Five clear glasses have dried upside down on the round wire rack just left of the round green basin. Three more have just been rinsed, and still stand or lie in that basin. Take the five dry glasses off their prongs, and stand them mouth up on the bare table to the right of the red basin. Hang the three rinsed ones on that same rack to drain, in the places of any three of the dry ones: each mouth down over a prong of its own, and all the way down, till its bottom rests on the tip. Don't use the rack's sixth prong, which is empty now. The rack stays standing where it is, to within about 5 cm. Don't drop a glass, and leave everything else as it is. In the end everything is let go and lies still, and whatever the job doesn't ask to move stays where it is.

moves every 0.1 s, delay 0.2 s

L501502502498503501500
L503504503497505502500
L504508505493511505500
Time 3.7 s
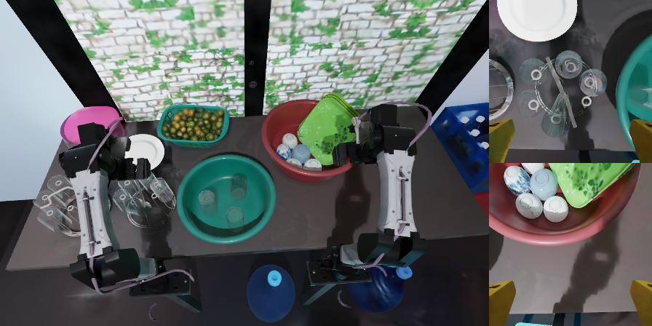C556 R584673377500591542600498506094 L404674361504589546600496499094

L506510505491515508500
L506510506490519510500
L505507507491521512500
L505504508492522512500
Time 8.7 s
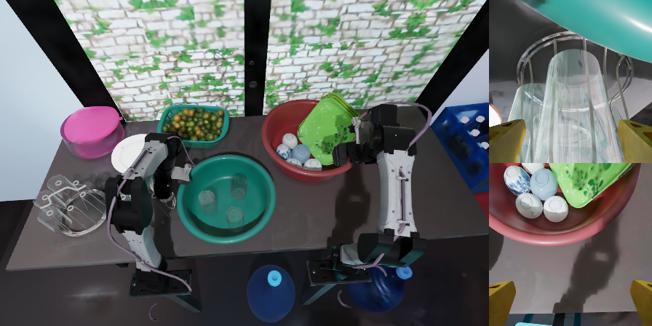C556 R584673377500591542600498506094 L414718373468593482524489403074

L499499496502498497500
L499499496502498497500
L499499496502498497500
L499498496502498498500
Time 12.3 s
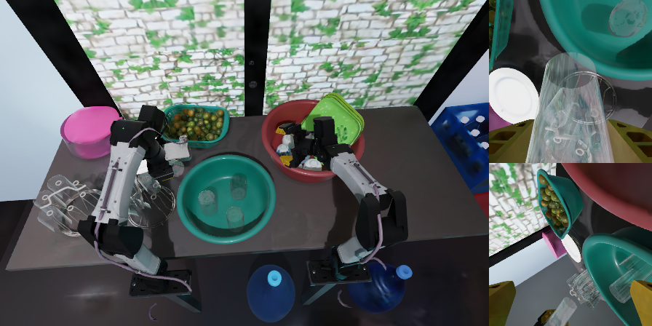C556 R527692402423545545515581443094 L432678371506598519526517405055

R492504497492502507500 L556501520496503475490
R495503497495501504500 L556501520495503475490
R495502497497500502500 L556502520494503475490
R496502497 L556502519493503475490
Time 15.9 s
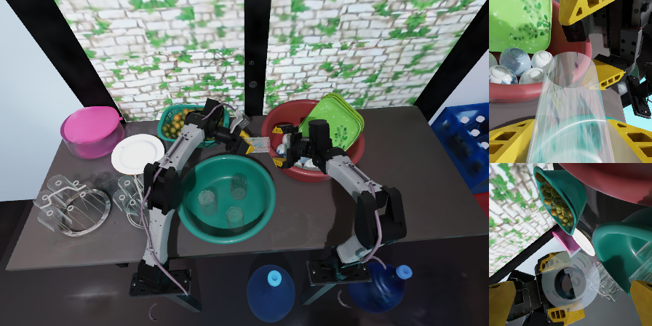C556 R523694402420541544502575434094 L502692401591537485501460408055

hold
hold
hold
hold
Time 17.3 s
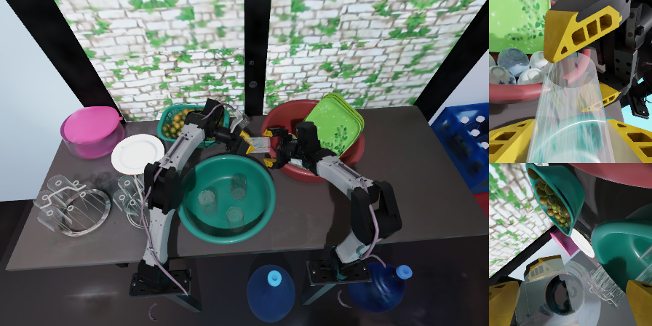C556 R515697403421542545501574433087 L502692401592537484501459409055

R492489510503504500500
R492489510503504500500
R492489510503504500500
R494488509503503500500
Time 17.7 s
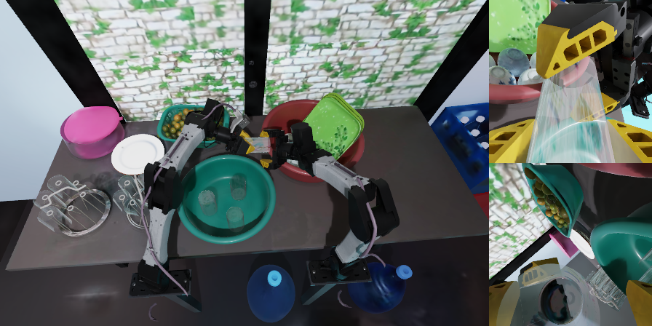C556 R512698403422543545501573432087 L502692401592537484500459409055

R497488508503503500500
R499487508504503500500
R499487507504503500500
R498487506503502501500
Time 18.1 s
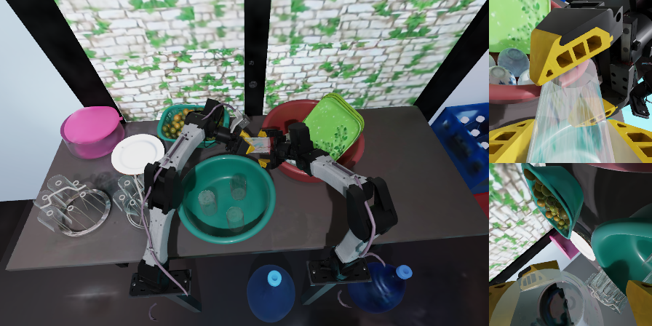C556 R510699404422543546500573432087 L502692401592537484500459409055

R498487506503502501500
R499489505503501501500
R500493503
R500497501
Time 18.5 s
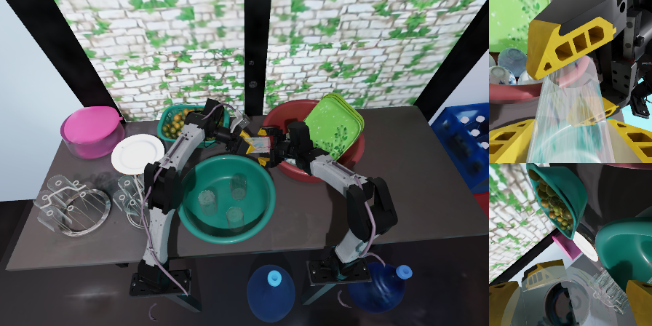C556 R510697405423542547499574433087 L502692401592537484500459409055

R500498501
hold
hold
hold
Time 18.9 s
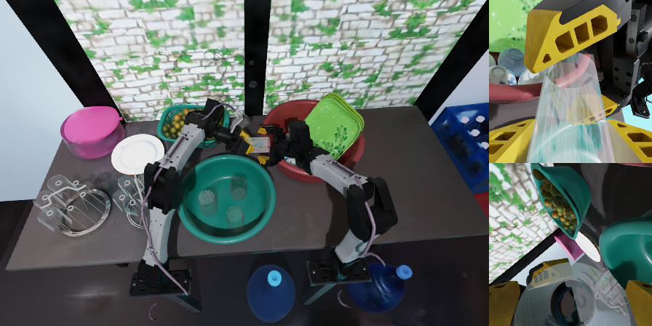C556 R510696405423541548499575434087 L502692401592537484501459409055

hold
R500500500500500500460
R500500500500500500460
R500500500500500500460
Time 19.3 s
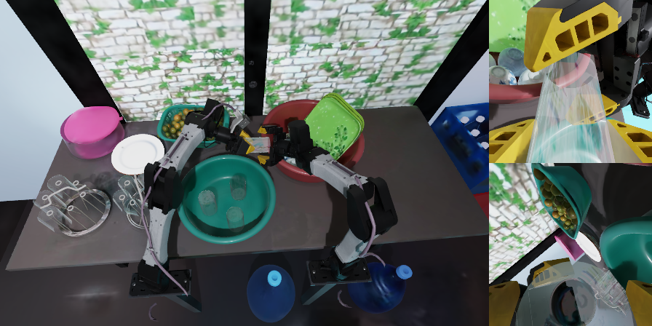C556 R510696405423541548499575434076 L502692401592537484501459409055

R500499500500500500460
R500499500500500500460
R500499500500500500460
L499501500500500500530
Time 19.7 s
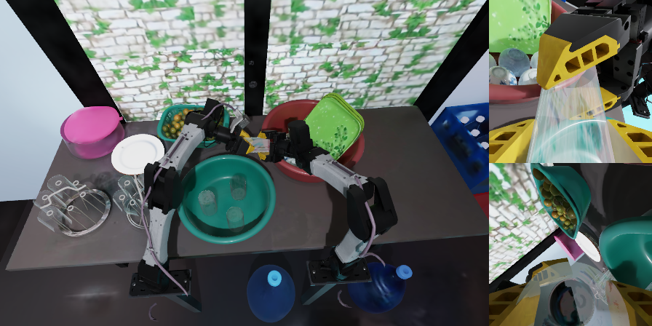C556 R510696405423541548499575434053 L502692401592537484501460408055

L499501500500500500530
R504499501 L495501502500499501524
R507499500500501500490 L491501503
R522498500501502498490 L479495502501498502500
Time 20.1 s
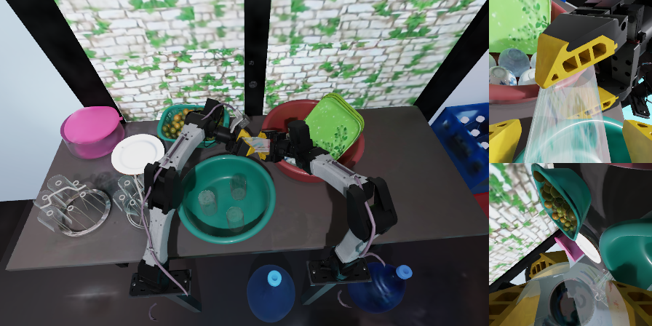C556 R510696406424542549499575434053 L502691401592537484501460408083

R535498498502502496490 L467490503503497503500
R536496497504502496490 L468489504505497503500
R538488494508501493490 L469490501507497505500
R538487491509501489490 L471494496508498508500
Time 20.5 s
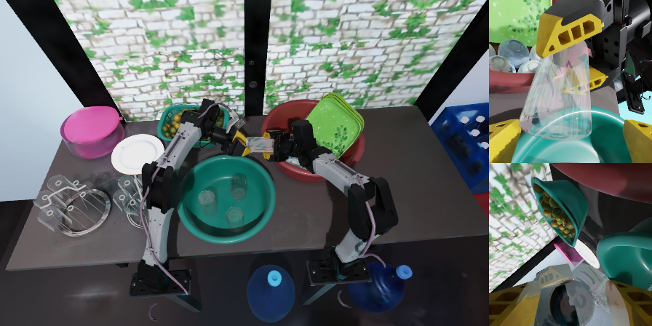C556 R517698407427545551498574433053 L496692401591539484503456410083

R541488492510501487490 L469495492507497511500
R544485495512502485490 L466495492508497512500
R546484495513503484490 L464498491507496514500
R545482495513503483490 L465502492507497514500
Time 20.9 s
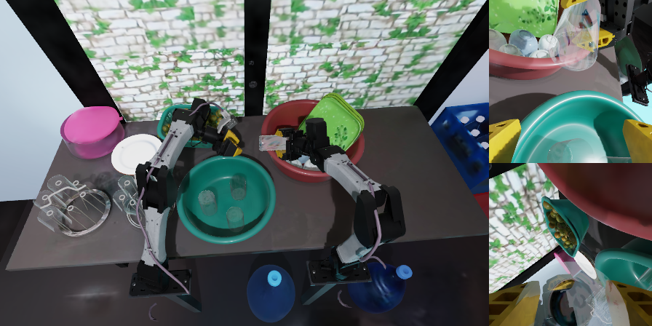C556 R529695407433549556503577436053 L488691400588545487507459409083

R545481494513502483490 L464505491506497515500
R546482493512502482490 L463505491505497516500
R544482493512502482490 L464505490505497516500
R544479492512501481490 L463504490505498516500
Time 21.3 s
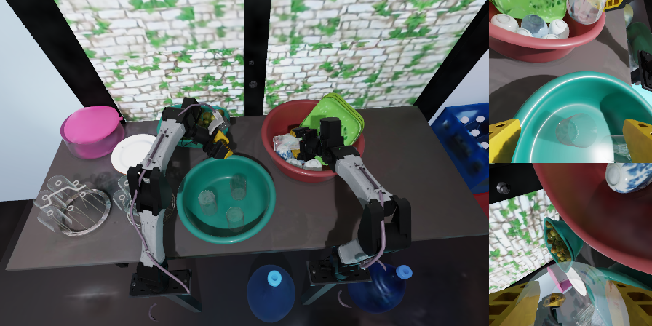C556 R543693406444555562513580441053 L479691398583555491514464408083

R544478491512501480490 L462504489505498516500
R543478491511500481490 L463504490505498515500
R543478490510500480490 L463505490504499516500
R544478489510500479490 L462505488503499516500
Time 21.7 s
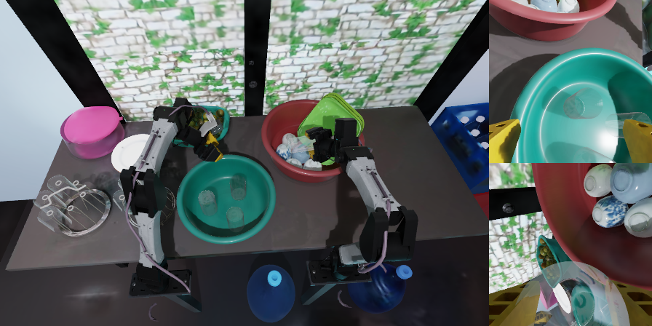C556 R557691404456560567525580445053 L470692397575565494520470407083

R542479489509500480490 L464505489504499516500
R543479489508499479490 L462503489504499516500
R543479488507499478490 L462503487503499517500
R542480489507498479490 L462504487503499516500
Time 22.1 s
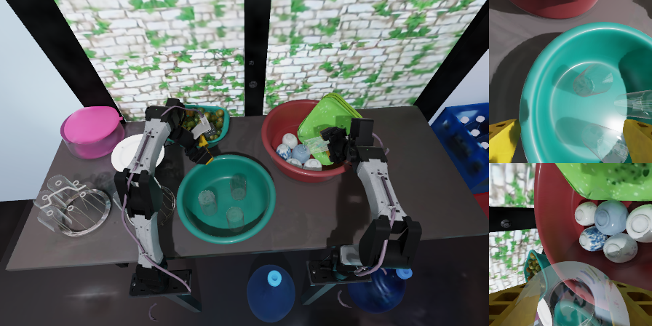C556 R571687401469564570538576447053 L461694395567575497524475406083

R542482490506498478490 L461505487503499517500
R544484492504497478490 L461504486502499517500
R542487493502497479490 L462504486501499517500
R543487496502497479490 L461504486501500517485
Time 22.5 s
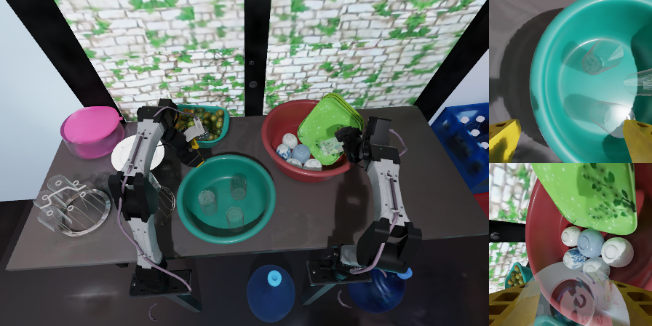C556 R585684399482567572552569449053 L452694393556583500527481406083

R543491499500496479490 L460504485501500517485
R542494499499497480490 L461504485501500517492
R543494502499496481490 L461502485500500517500
R543495505499496481490 L461502484500499517500
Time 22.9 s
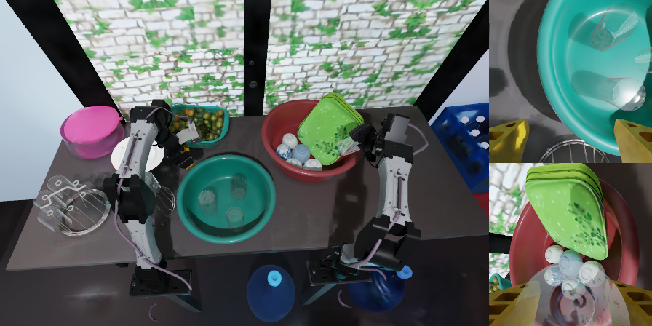C556 R599680398495569573564558450053 L443695391545589501529486405069

R541495506499496482490 L461502485500499517500
R540498509498495483490 L460501484500499517500
R541498513498495484490 L460501484499500518500
R540499514499496485490 L461502483499500518500
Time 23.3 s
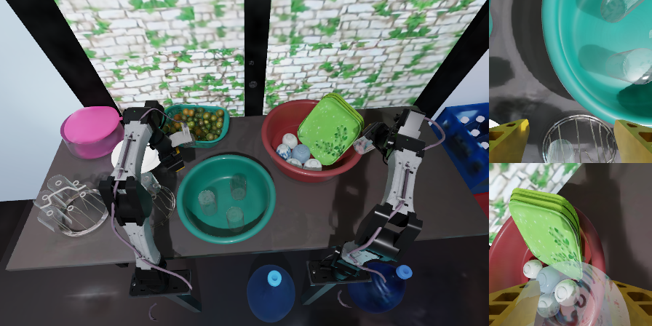C556 R613679400505570571574546450053 L434695389533594501530491405069

R539503516499496486490 L461502483498500518500
R539504517499496486490 L459501483498499518500
R537505518498496487490 L460500483498499518500
R536509518498496488490 L460501483498499518500
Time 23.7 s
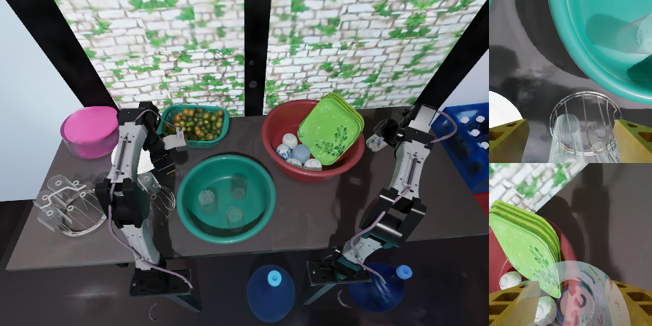C556 R625680406512570570580535451053 L425696387520598501531495405069

R536511519498496489490 L459501483497500518500
R534511518498496490490 L460501483497500518500
R532514519498497490490 L462503485497500518500
R531516520498497490490 L464504486496500518500
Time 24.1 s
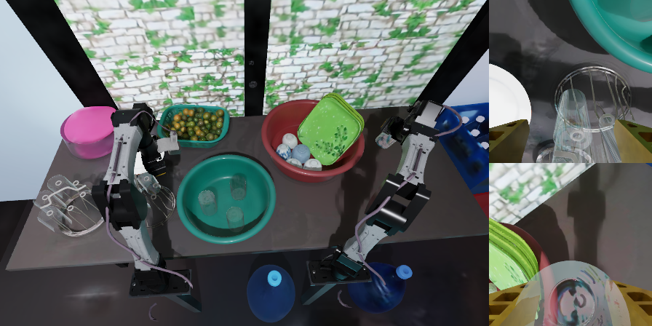C556 R636685414517571568585525453053 L415696385507600500531498405069

R530516519498497491490 L466504488497500518500
R529520519498497492490 L470505489497500516500
R529522519498497492490 L474505489497500514500
R526521518498497492490 L477504489497500512500
